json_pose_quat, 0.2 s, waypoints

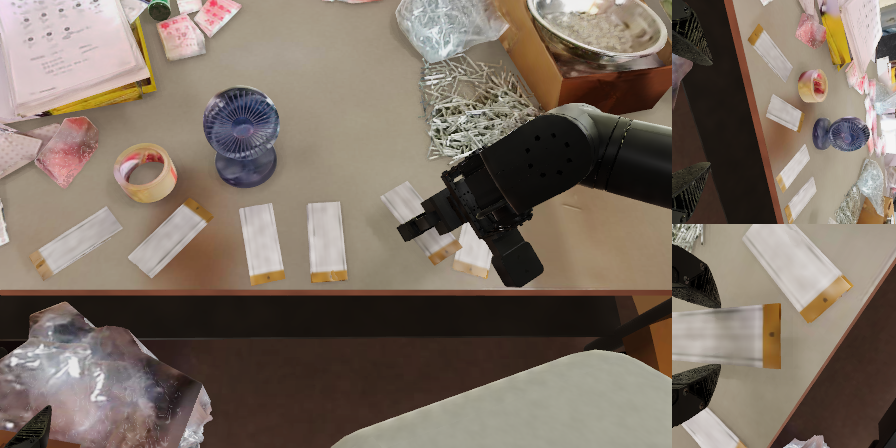R 510 -108 62, 30 16 -94, -48 88 0, 57. L 267 442 163, 75 -31 -58, -38 -93 0, 92. Camera 135 64 815, 45 -3 -89, -8 -100 0
{"right": {"position": [0.510, -0.108, 0.062], "rotation": [0.169, -0.244, 0.954, 0.041], "gripper": 0.057}, "left": {"position": [0.267, 0.442, 0.163], "rotation": [0.087, 0.873, -0.172, 0.448], "gripper": 0.092}}

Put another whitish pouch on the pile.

{"right": {"position": [0.509, -0.080, 0.059], "rotation": [0.171, -0.202, 0.964, 0.032], "gripper": 0.041}}
